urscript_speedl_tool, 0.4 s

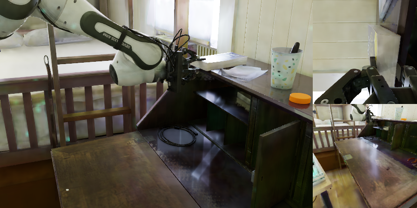R 165 272 1139, 88 1 47, 0 100 -1, 33. Camera 543, 0 35 94, 100 0 0

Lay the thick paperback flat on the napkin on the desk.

speedl(in_tool([0.000, 0.000, 0.000, 0.01, 0.00, -0.01]), a=5)
rq_move(89)
